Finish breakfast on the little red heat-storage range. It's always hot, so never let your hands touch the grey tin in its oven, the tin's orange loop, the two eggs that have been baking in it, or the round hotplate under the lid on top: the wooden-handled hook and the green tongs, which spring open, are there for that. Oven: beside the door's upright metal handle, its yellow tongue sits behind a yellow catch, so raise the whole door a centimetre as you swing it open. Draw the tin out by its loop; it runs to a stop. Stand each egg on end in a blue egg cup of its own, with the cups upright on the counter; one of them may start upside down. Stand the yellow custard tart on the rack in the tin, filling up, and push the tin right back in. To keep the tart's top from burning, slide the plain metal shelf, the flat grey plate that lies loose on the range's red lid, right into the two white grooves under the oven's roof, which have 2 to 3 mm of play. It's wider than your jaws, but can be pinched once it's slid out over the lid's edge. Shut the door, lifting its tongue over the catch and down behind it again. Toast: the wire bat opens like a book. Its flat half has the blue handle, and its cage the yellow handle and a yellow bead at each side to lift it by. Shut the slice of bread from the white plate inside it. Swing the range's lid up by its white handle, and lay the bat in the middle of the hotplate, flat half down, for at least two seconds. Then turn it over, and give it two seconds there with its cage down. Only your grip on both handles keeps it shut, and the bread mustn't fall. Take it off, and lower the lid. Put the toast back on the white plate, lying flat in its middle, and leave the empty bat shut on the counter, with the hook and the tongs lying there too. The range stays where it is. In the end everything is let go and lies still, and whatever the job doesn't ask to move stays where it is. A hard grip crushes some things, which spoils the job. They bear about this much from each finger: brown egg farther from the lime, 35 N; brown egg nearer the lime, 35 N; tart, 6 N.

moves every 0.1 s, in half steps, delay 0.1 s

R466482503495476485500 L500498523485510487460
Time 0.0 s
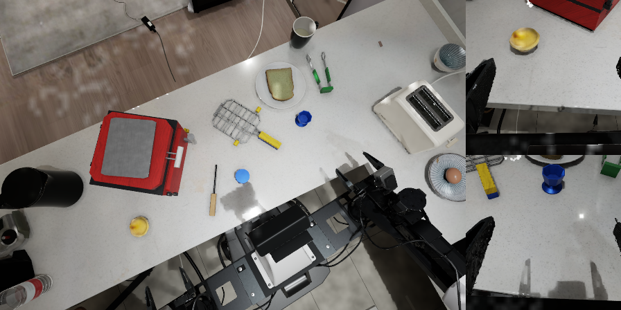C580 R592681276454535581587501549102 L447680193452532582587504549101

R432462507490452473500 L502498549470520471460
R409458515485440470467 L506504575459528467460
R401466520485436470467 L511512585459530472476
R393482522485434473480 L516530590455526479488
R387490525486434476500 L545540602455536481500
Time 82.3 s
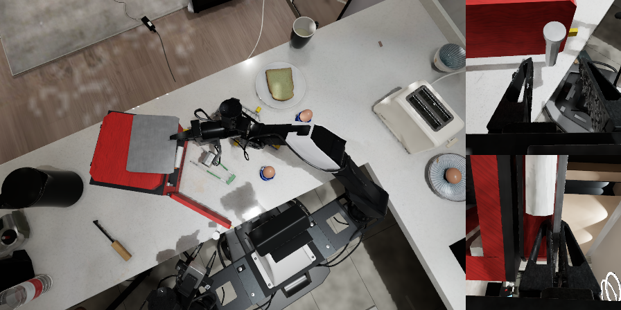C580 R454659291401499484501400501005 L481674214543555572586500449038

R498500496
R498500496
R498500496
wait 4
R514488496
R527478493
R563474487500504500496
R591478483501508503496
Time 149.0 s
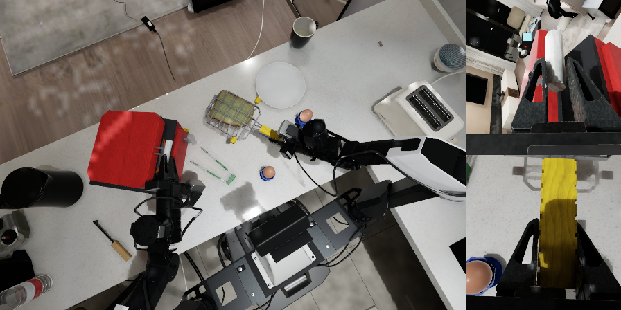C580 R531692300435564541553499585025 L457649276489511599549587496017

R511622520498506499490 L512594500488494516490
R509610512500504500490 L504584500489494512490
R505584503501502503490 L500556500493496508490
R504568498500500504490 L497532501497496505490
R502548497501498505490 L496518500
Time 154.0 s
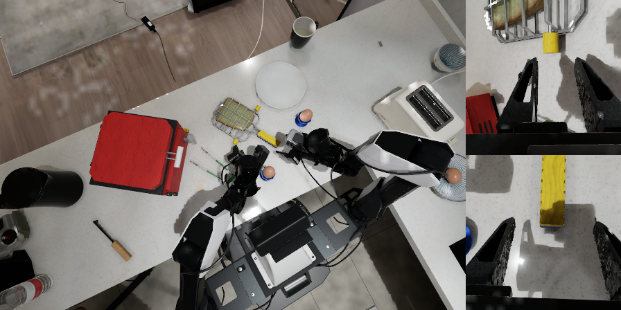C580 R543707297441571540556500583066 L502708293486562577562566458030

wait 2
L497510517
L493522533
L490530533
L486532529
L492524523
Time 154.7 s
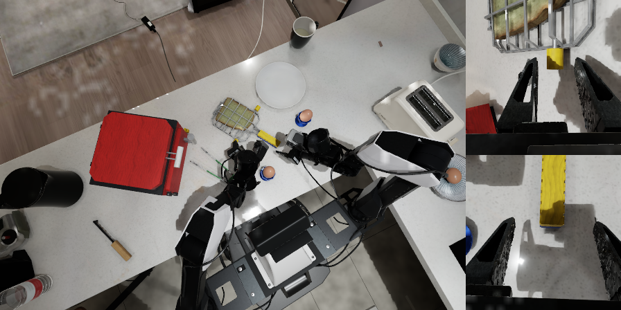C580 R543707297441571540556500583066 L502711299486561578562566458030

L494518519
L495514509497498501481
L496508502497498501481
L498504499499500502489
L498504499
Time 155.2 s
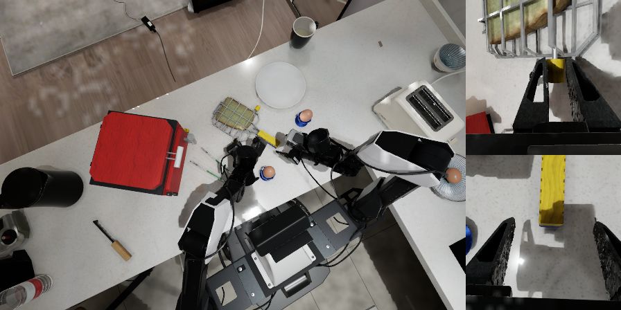C580 R543707297441571540556500583066 L501713302486562577562566458016

L498504499
hold
L498502499500500500506
hold
L500492500
L501482498
L497456501
L493432505
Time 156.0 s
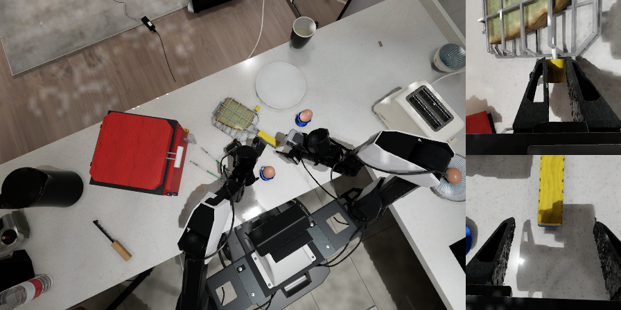C580 R543707297441571540556500583066 L500713301485563576561566457016

L484414516
L478408522
L469414526
L464420528
R465506529497498494535 L456428532
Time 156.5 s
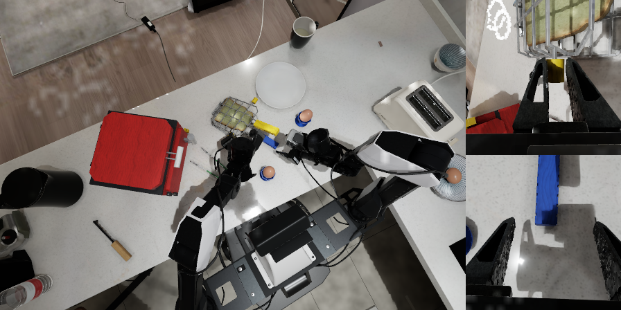C580 R543707297441571540556500583066 L495695305486563576561566457016

R431510557494496487535 L450434536
R410506573494494487522 L443442539
R414506570492494486500 L438448540
R421504565492494486500 L437462542
R425500563492494486500 L438472540
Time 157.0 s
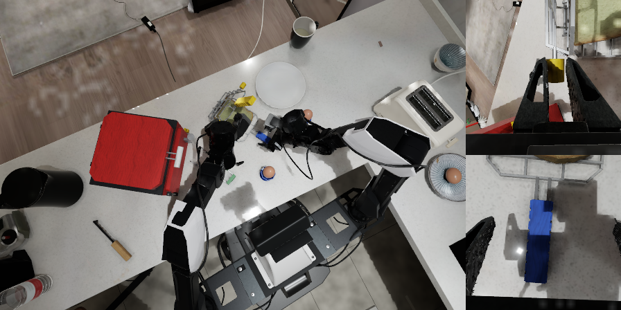C580 R526707311449579533553499585101 L483684314486563577562566457016

R433498556491494488500 L454484531
R440496553491494488500 L466492522
R463500532495496493500 L485496510
R485504514 L496498502
R503508499 L502500501
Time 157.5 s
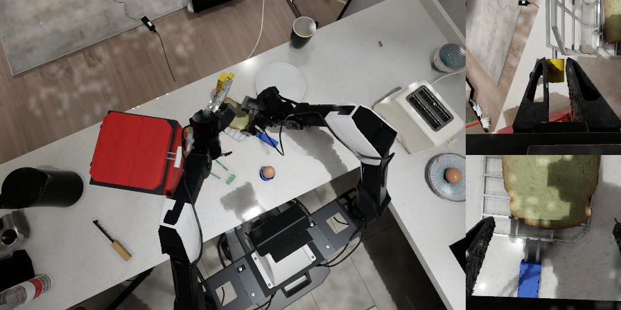C580 R514706321453584527550500587101 L476682318485562577562567459016

R503506499
R503506499
R503506499
R501504498
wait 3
R487522506
R475544511
R475554511
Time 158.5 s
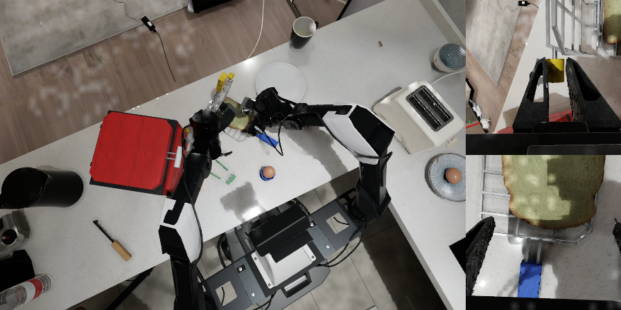C580 R513710321454585526549500587101 L476682318486562577562567458016

R478544510
R481530510
R481522510
R487510506502500501474
R494504503502502501474
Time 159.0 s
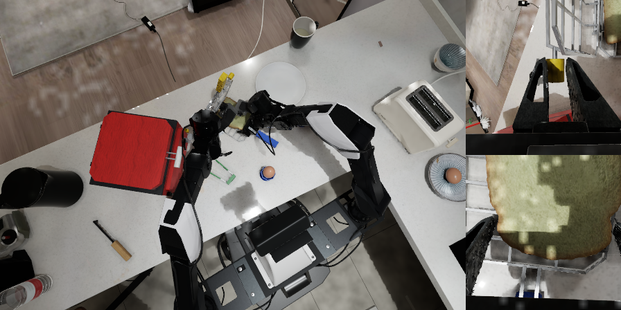C580 R509717324454585526549499587090 L476682318486562577562566458016

R497502501500500500485
R498502499500500500495
hold
hold
R498502499500500500506
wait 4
R500480500 L508500493
R502460501 L516500488
R531448522 L535508474
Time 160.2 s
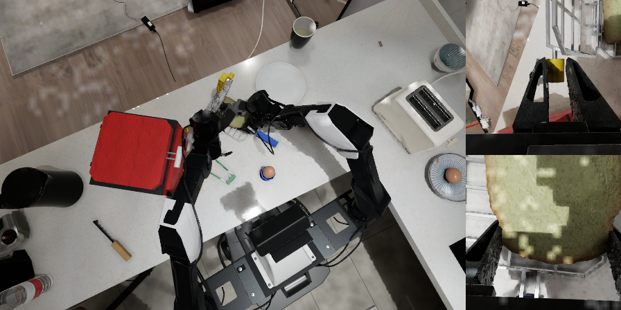C580 R510717323456586525549500587079 L476682318485562577562566459016

R558442544 L556512463
R589448570 L566526457
R604456576 L564534456
R610464577 L560542460
R610470577 L556548463
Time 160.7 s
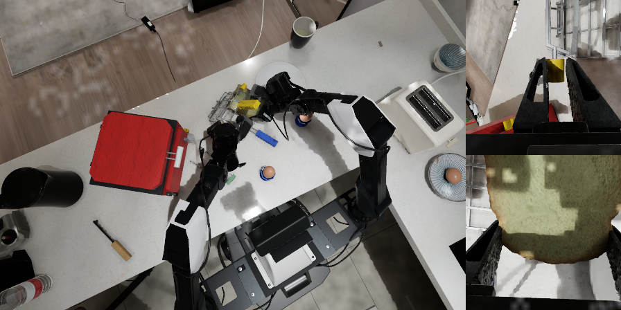C580 R527707336453585525548500588079 L490689309485562577562566459016

R609482579 L549556466
R607492579 L546562469
R604506580 L534570476
R605520578 L526576483
R568516550 L515560490
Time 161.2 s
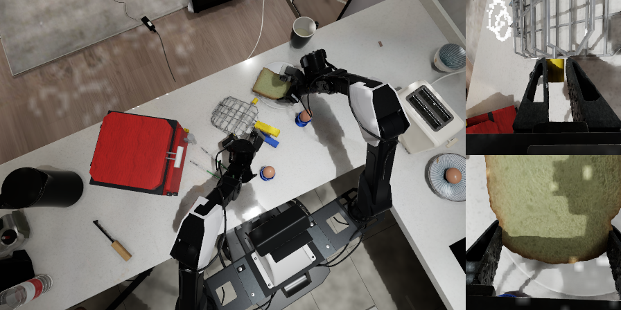C580 R551708352453585525548500588079 L499704303486562577562566458016

R531504522 L508544493
R501492503 L502528497
R496486502 L501524498
R496486502 L501520498
R496486502 L500514500
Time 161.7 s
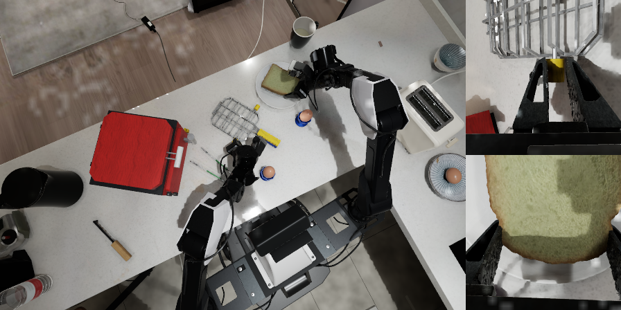C580 R556710355455585526550500587079 L501713302486562577562566458016

R499490502 L500506500500500500514
R499494502 L497502501500500500514
L497502501499500502510
hold
hold
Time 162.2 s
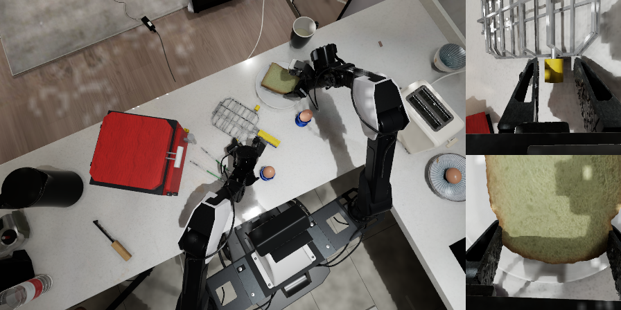C580 R555709355454585527550500587079 L501714302486562577562566458029

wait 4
L502480485
L504464468
L508450458
L515448458
L511470472
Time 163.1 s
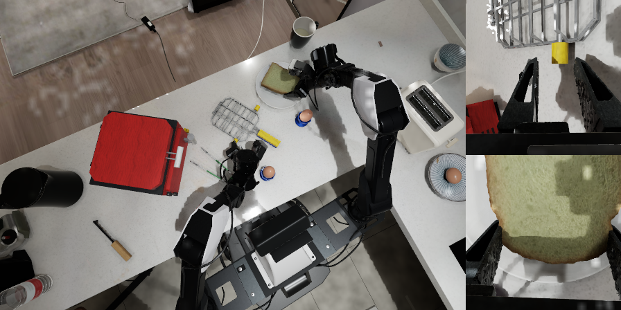C580 R555709355454585527550500587079 L501707296485562577562567459029

L507490488
L503502495
L502504497
L502504497
L502504497
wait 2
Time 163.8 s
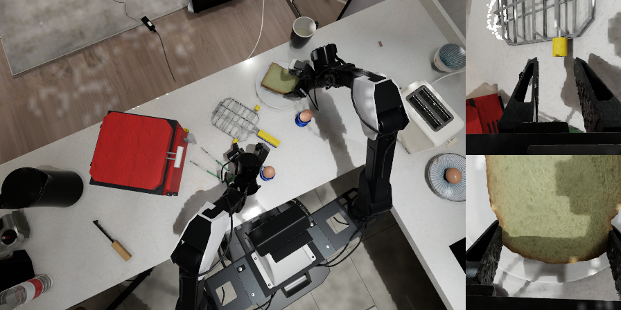C580 R555709355454585527550500587079 L502705294485562577562567458029

hold
hold
R502508504500484500500 L504476481
R507516508500470500500 L506450465
R511526513500472500500 L511428456
R515532511498478499500 L511422456
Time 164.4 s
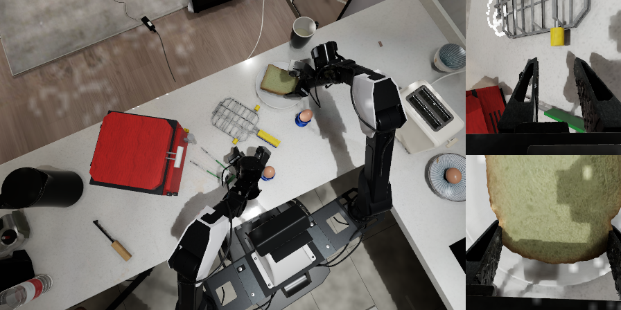C580 R555710356450584520535498594079 L503699289484562577562567458029

R509532505497488498500 L511430453
R504530505 L513432452
R502520501498500499523 L510456471
R503512499500500500523 L506480490
R502506501500500500514
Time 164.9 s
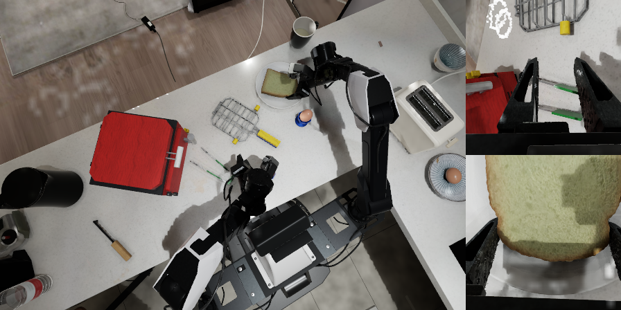C580 R556715357450585516530500596100 L505686281486562577562567459029

hold
R501504498
R502504497
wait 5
R505474499
R511450497
R514424499
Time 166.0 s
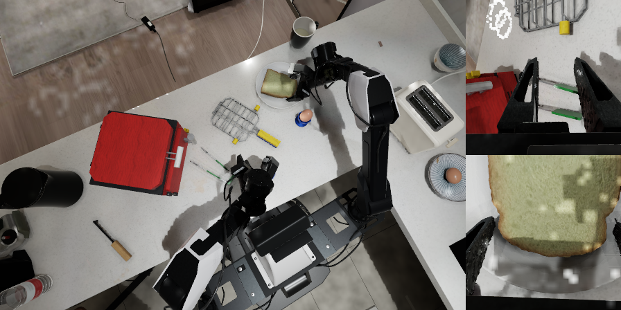C580 R557713355450586514529502596101 L505687281486562577562567458029

R513410505
R514404503
R518400501
R518398501
R518396501
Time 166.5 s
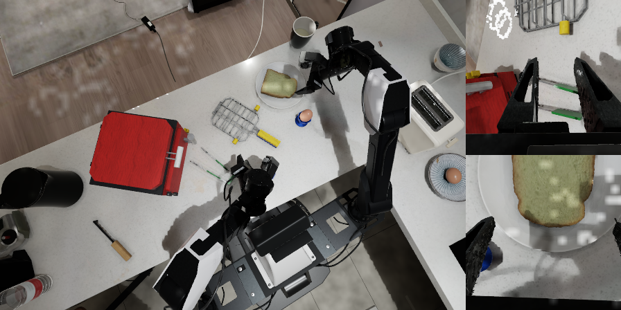C580 R561692355450585514529501596101 L505687281486562577562567458029

R510434503
R504472505
hold
hold
hold
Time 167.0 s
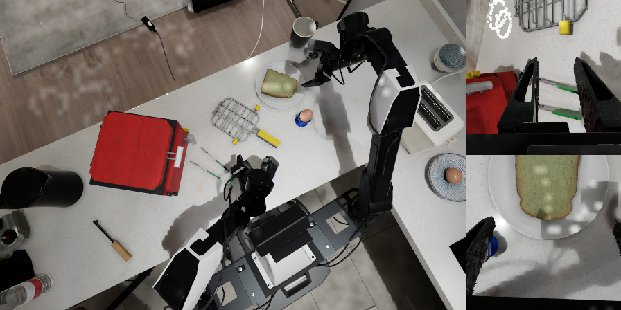C580 R562683355449585517529499596101 L505687281486562577562567458029

hold
hold
hold
hold
hold
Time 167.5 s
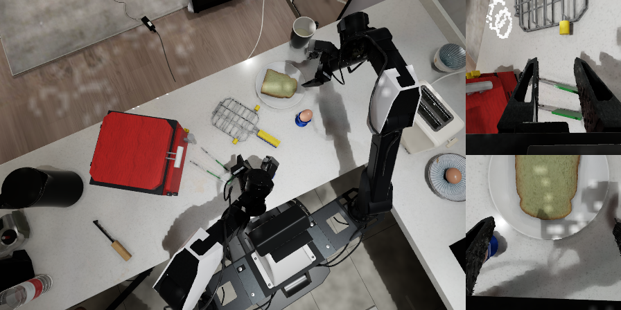C580 R562683355449585517529499596101 L505687281486562577562567458029

hold
hold
hold
hold
hold
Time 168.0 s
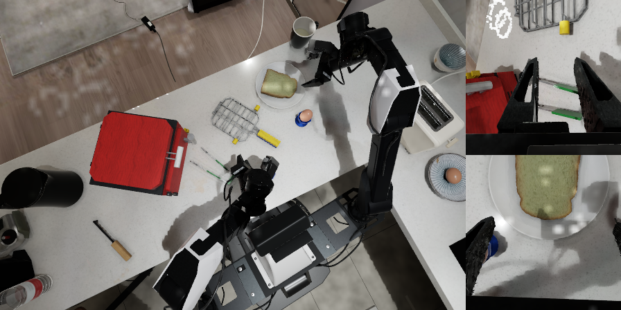C580 R562683355449585517529499596101 L505687281486562577562567458029

done
